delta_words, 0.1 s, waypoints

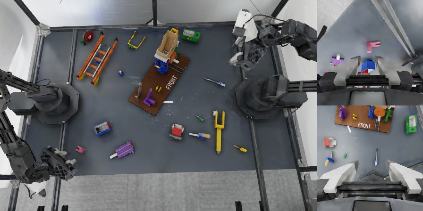R 255 670 397, -46 87 17, 34 0 94, 61. L -368 896 67, 30 88 38, -78 0 62, 34. Camera 968, -1 95 30, 100 1 0

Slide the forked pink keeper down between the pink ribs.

R right 0 ccw 1 open 1 L right 4 down 10 away 7 tipaway 0
